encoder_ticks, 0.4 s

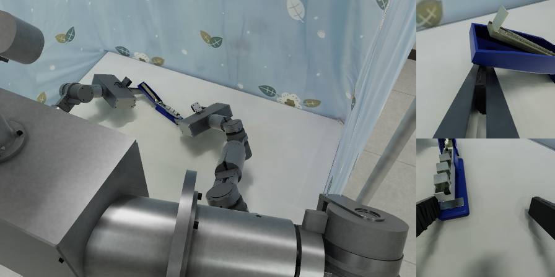R joints 136 -112 -32 -34 1 41 -90, 617 73 22, 42 72 -56, 86 -51 -1, 96. L joints 66 100 -102 -80 -4 47 29, 646 290 32, 77 -40 -50, -46 -89 1, 0. Camera -243 -385 1065, 58 26 -77, 41 -91 0
3598,771,1688,1666,2062,2519,1024,96,2803,3189,889,1134,2003,2586,2374,0

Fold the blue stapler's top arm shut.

3597,771,1685,1666,2061,2518,1020,96,2795,3194,913,1109,2040,2628,2336,0
